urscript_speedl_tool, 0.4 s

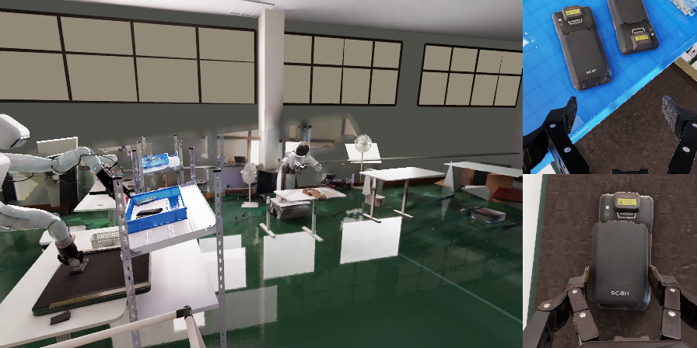R -1108 857 1434, -22 84 50, 91 0 41, 59. L -863 522 1615, 69 69 -22, -30 -1 -95, 84. Camera 938, 0 21 98, 100 0 0

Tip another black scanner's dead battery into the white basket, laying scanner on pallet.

speedl(in_tool([0.001, -0.001, 0.000, 0.00, 0.00, 0.00]), a=5) # right
rq_move(129) # right
speedl(in_tool([0.054, -0.095, 0.158, 0.41, 0.21, -0.16]), a=5) # left
rq_move(36) # left
